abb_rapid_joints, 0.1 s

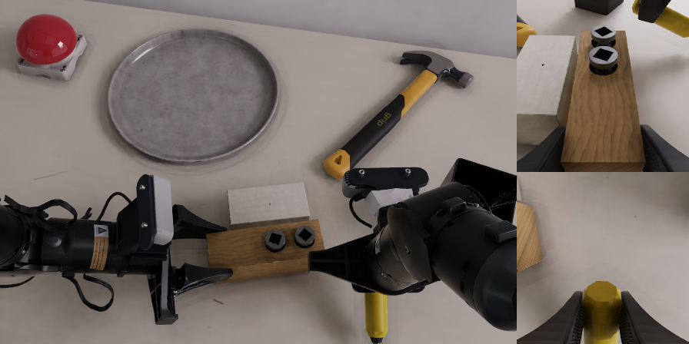R joints 22 105 -59 -5 39 22, 317 -147 57, 18 4 -98, 18 -98 -1, 24. L joints -19 122 -39 60 -55 -15, 312 41 43, 30 -83 -48, -94 -35 1, 48. Camera 92 -52 632, 50 9 -86, 19 -98 0
T_ROB_R: MoveAbsJ [21.9,104.8,-59.0,-4.8,39.4,21.7], vmax, fine, tool0;
T_ROB_R: g_MoveTo 23.9;
T_ROB_L: MoveAbsJ [-18.8,121.9,-39.1,60.0,-55.1,-15.3], vmax, fine, tool0;
T_ROB_L: g_MoveTo 48.2;

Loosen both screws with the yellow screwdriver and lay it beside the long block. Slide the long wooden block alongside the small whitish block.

T_ROB_R: MoveAbsJ [21.3,109.5,-58.4,-6.4,34.7,22.2], vmax, fine, tool0;
T_ROB_R: g_MoveTo 21.3;
T_ROB_L: g_MoveTo 5.0;
